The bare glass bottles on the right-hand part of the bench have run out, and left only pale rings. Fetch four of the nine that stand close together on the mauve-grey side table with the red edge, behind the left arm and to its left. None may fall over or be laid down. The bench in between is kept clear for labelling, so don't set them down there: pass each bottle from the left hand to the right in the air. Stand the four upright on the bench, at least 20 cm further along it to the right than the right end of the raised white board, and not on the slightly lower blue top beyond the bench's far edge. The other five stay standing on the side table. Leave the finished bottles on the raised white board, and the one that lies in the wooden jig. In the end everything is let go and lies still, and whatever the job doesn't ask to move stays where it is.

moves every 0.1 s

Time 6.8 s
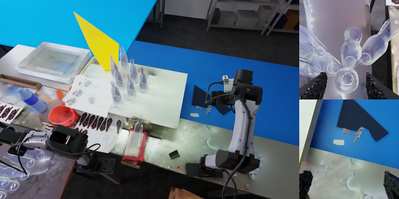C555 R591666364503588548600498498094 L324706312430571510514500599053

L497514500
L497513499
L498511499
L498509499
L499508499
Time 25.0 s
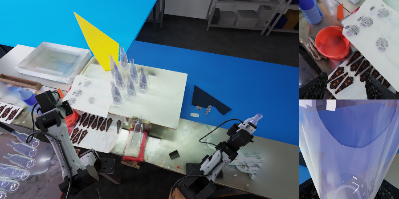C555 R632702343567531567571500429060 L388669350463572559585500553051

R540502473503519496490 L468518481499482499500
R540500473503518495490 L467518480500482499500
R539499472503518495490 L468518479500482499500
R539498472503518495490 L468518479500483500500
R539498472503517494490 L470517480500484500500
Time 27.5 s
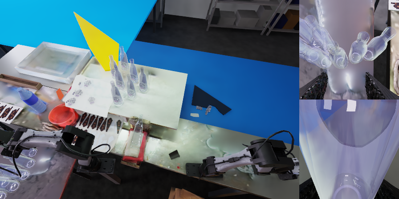C555 R697729294595532503504500400060 L329693306432573506509500600051

R509496491500504494490 L483506488500495501500
R508495491500504494490 L485505490500496501500
R506498491500504495490 L485503490500496501500
R505499491500504496490 L485504489500495501500
R504501491500504497490 L486504489500496500500
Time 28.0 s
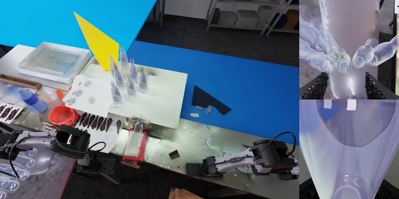C555 R699730294596529503504500400060 L325695303431572505507500600051

R504503491500504498490 L488505489500496500500
R503502491500504499490 L490503491500496500500
R503504491500504499490 L490504492500497500500
R502506491500504500490 L490504492500497500500
R502506491500504500490 L490505492500497500500
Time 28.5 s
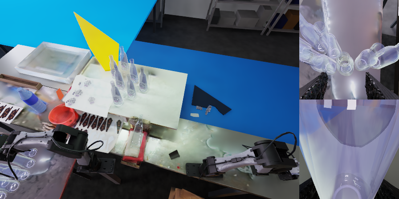C555 R699730294596526503503499400060 L323695301431572503504500600051

R501506491500504501490 L492504493500497500500
R501506491500504501490 L494504495
R501507491500504501490 L494503495
R501507491500504501490 L495503495
R501506491500504501490 L495504495
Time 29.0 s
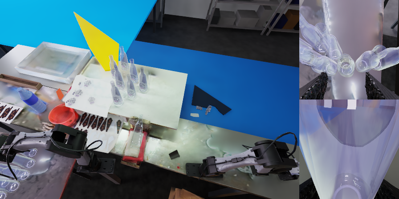C555 R700730294597525502503499400060 L322696301431572503504500600051

R500506492500503502490 L496503496
R499506494500503502490 L498502497
R499506496 L499500498
R499506498
R498506500
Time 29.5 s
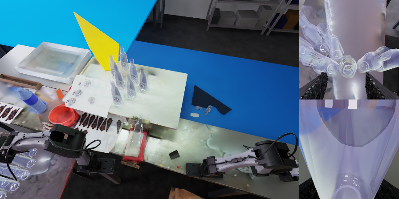C555 R700730292597525500500500400060 L321696300431572501502500600051

R498506500
R498506500
R498506500
R498506500
R498506500
R498506500
R498505500
R498506500
R498505500
R498505500
R498505500
R498505500
R498505500
R498505500
R498505500
R498505500500500502535 L498501500
R498505500500500502535 L497503500
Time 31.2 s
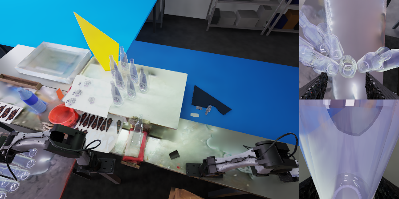C555 R700731292597526499500500400078 L321697300431572501502500600051

R499504500500500502529 L493507500
R500497501 L490511500
R499493501 L487516499
R498492501 L485519499
R494491501 L486521499
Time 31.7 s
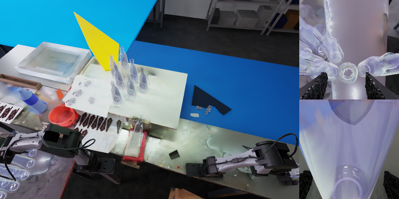C555 R699733292596529499499499400094 L317700300431572501502500600051

R491488501 L488522500
R486483501500499498500 L492522500
R484475501500499498500 L496524500
R484467501500499499500 L499524500
R485467501500499500500 L502522500
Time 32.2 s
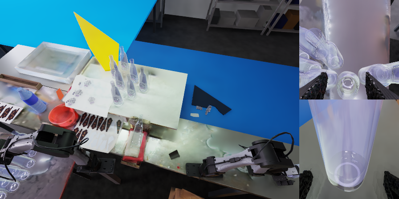C555 R692733292594534499499499400094 L312705300429571501502500600051

R486474501500499501500 L503519501
R489484501 L504516501
R491489502500499502500 L505516501500501497500
R492487502500499502500 L506516501500501496500
R493482502 L506517501500501496500
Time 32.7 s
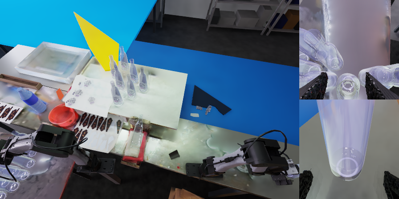C555 R687729292592539499499500400094 L311706299429570501501500600051

R493480502500499499500 L506517501500501496500
R494483502 L506516501500501496500
R494485502500499500500 L506514501500501497500
R494484502 L504509501
R496484502 L502504501
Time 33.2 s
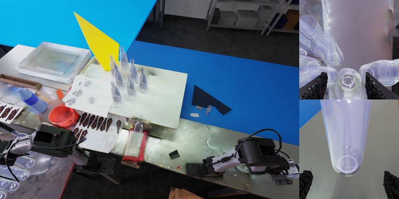C555 R685727292591542499499500400094 L313710299431573501501500600051

R498485502
R500487502
R501486502500499497500
R501485503500499496500
R502484502500499496500
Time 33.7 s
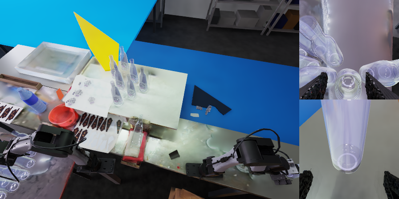C555 R684727292590543499499500400094 L313710299431572501501500600051

R502485502500499496500
R501491502
R501496502
R500499502
hold
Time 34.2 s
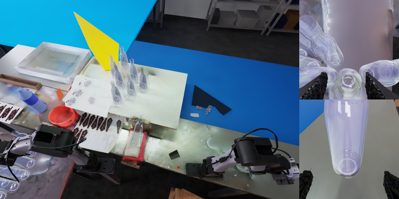C555 R684724292592540499499500400094 L313710299431572501502500600051

R501499502
R501499502
hold
L500499500500500500460
L500500500500500500460
L500499500500500500467
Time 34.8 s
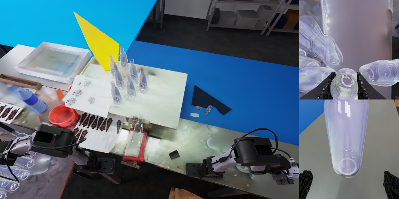C555 R684724292592540499499500400094 L313710300431572502502500600029

L500500500500499500471
L500500499500499500471
L500500499500499500471
R498498502 L500496500
R496497504500499499500 L500492500
R490495509500497499500 L500482500
R483494515500495499500 L500472500
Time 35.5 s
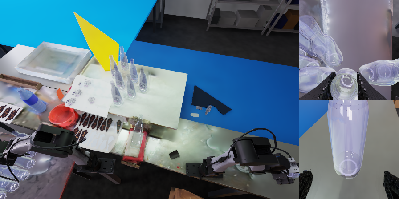C555 R683722293592539500500500400094 L313710300432573502502500600030

R475493521500493500500 L500458500
R471493525500492501500 L498444500
R468494527500490501500 L495433500500500505490
R467497527500490502500 L494427500500500507490
R466500527499489503500 L497426501500500507490
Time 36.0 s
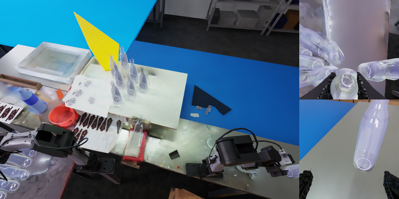C555 R673715302593535509510500401094 L313698299435576501502500600030

R466501528499488504500 L500428501500500506490
R465501528499488504500 L503429503500500505490
R464502528499487505500 L505431504500500505490
R464504528499487505500 L509434507500501504490
R464506527498486506500 L511439508501501503490
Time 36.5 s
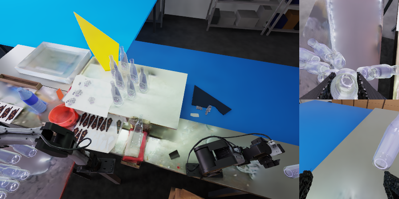C555 R662708314592531524525500403094 L313676299432574501502501600030

R463508527498486506500 L515444512501502502490
R463508527497485506500 L518448516501504502490
R463509527497485506500 L523454521501505501490
R463509526497484506500 L526457523501506501490
R463510526496484507500 L530461526501507502490
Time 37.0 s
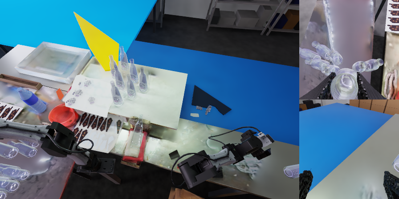C555 R651703324587529539540500409094 L319662303433574503506501600030

R463510525496484507500 L534463527501508503490
R463509526496483506500 L539467528501508504490
R464505525497483505500 L544464529501509506490
R465501525497482504500 L547462529502510508490
R465498526497482503500 L547467528502510508490
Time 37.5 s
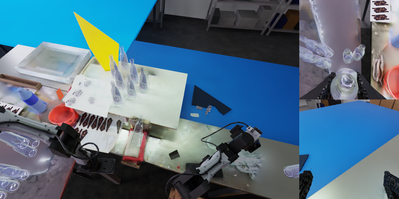C555 R637702335577532556559500419094 L330657314437576511518501598030

R465494526498481503500 L545476527502511507490
R465489527499481501500 L544484527502511504490
R466487526499481501500 L542488527502512503490
R465487526499481501500 L541487527502513504490
R465486525499481501500 L542486526503513505490
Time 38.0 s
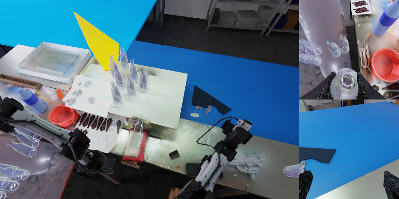C555 R624699345561534572576500435094 L346655325438576522535501594030

R464486524500481500500 L543485526503514505490
R464485524500481500500 L543485525503515505490
R464485523500481500500 L542486525503515504490
R463484523501481500500 L542488524503516504490
R463483522501481499500 L542489524503517503490
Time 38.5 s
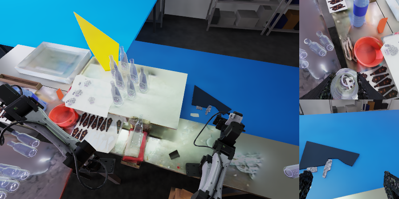C555 R609693356540532586591500458094 L364654337445575537557501582030

R462486521500481500500 L542489523503517503490
R462486521500482500500 L542488523504518503490
R461486519500482500500 L542489522504518503490
R461486517500482500500 L541489521504518503490
R461486512500482500500 L542489521504519503490
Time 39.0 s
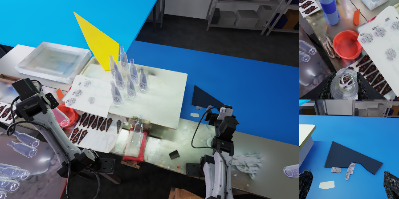C555 R594688363519531593598500480094 L380653347457575550577501564030

R459487508500482500500 L541489520504519502490
R456490503500481500500 L541489519504519502490
R455491500499481500500 L540489518505519502490
R456492496500481500500 L541488518505519502490
R456491495500481500500 L541488517505519502490
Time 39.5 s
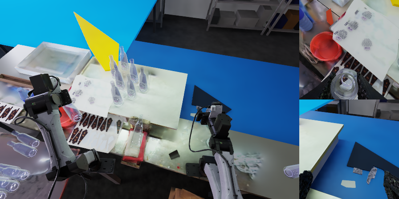C555 R579687365499531595600500501094 L395654356472576559591501542030

R456491492501481500500 L543488517506520501490
R456491491501481500500 L542488516506519501490
R457491490501481500500 L542487513506519501490
R457491490501481500500 L543488511506519500490
R457491489501480500500 L544487508506519500490
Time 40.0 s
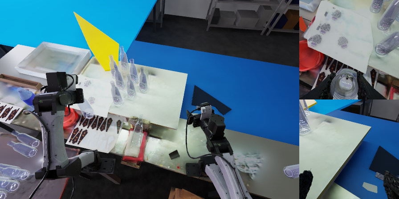C555 R562685362476531592597500526094 L412654361490576565599501514030

R457491488501480500500 L545488506506519500490
R457491487502480501500 L546488503506520500490
R457491487502480501500 L545488502506519499490
R457491487502481501500 L544488500506519499490
R457490488502481501500 L544488500506519498490
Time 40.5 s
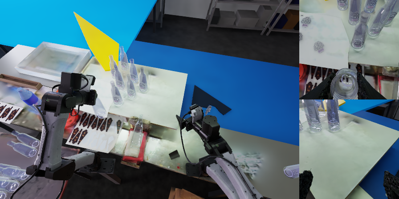C555 R544685356451531582586501551094 L433654361511576564598501483030

R456488488503482502500 L545488499505519498490
R456485489504482502500 L546488500505519498490
R456483489505483503500 L547487500506519497490
R457482490505484504500 L546484499507518497490
R457482490506484504500 L546481498508518496490
